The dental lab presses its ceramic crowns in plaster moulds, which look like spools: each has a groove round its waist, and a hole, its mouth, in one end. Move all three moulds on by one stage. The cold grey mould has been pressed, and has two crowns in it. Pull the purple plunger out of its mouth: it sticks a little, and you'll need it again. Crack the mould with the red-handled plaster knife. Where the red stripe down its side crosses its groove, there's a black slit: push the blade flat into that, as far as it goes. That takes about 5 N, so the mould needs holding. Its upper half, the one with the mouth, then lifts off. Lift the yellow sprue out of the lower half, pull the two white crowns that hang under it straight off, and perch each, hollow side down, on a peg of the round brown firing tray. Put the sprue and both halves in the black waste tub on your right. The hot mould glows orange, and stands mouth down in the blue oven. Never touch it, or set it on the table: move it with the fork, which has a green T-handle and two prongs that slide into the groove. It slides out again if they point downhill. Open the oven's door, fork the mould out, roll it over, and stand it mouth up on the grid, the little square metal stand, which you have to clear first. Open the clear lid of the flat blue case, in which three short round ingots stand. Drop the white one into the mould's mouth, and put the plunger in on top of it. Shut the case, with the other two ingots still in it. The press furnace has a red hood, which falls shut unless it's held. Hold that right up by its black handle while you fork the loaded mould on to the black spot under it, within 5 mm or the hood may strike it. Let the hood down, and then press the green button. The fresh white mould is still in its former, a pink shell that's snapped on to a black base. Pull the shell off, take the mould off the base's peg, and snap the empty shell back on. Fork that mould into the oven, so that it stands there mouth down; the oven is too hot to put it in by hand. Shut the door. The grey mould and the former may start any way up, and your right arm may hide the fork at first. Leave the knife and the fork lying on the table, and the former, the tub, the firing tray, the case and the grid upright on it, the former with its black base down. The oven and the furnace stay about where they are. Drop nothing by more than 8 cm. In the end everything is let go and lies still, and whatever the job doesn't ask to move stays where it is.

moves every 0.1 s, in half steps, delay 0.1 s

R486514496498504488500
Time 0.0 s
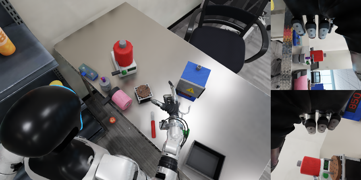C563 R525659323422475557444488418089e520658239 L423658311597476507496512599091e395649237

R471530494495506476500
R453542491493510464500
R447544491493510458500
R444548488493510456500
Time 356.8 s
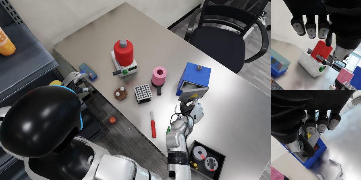C563 R554671319467550580408501461016e531646241 L453663337585551509514461591031e383641288

R494498502
R497498503
hold
hold
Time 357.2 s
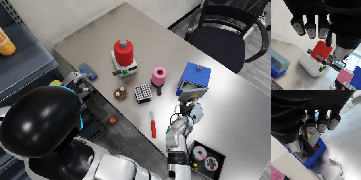C563 R553671319466550580408500461016e531646241 L453663337585551509514461591031e383641288

hold
R495498510501504502500
R491500517501508502500
R488502522500514500500
R487502525500518500500
R488502529499518498500
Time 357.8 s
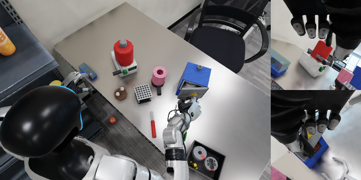C563 R552671323471549582406499467016e531648245 L453663337585551509514461591031e383641288

R490502528499516498500
R495502516498510499500
R504502511497512497500
R506502513497512497500
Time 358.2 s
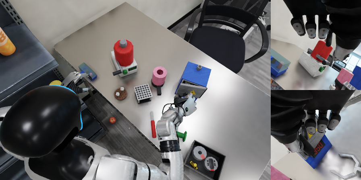C563 R549671328476548584404498473016e529651252 L453663337585551509514461591031e383641288

R507502510499512496500
R507502510499510496500
R510502512499512496500
R510502514497514497500
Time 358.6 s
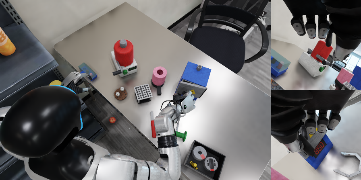C563 R549671330480548585402498478016e528652256 L453663337585551509514461591031e383641288

R510502512497512497500
R509502503497510497500
R508502500496506495500
R510502497498504494500
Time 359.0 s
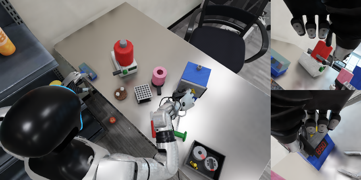C563 R549671332483548586402498482016e527653259 L453663337585551509514461591031e383641288

R509502495498504494500
R509500495499504496500
R509500495497504497500
R509500495497504497500
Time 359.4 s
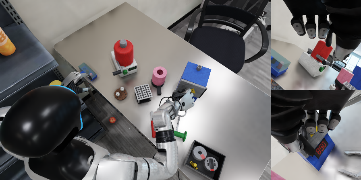C563 R549671332483548586402498482016e527653259 L453663337585551509514461591031e383641288

R509500495
R507500496
R506500498
R506500498
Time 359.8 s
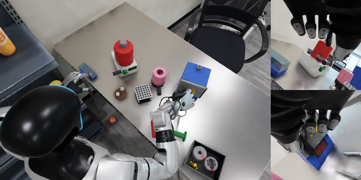C563 R549671332484549586402498482016e527653259 L453663337585551509514461591031e383641288

R506500498
R503500497
R503500497
R503500497499502498519
